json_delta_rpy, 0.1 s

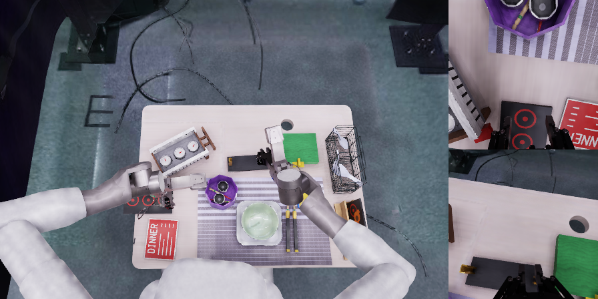R 503 -169 104, 67 17 -72, 21 -98 -3, 14. L 358 147 72, 6 -13 -99, -99 -15 -4, 49. Camera 74 -17 1281, 35 -1 -94, -1 -100 1

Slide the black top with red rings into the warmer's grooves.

{"right": {"position": {"x": 2.3, "y": 26.9, "z": -0.2}, "rotation": {"roll": 0.4, "pitch": -3.5, "yaw": 3.3}, "grip": 0.43}, "left": {"position": {"x": -3.6, "y": 10.4, "z": 3.7}, "rotation": {"roll": -3.6, "pitch": -1.2, "yaw": 6.3}, "grip": 0.71}}
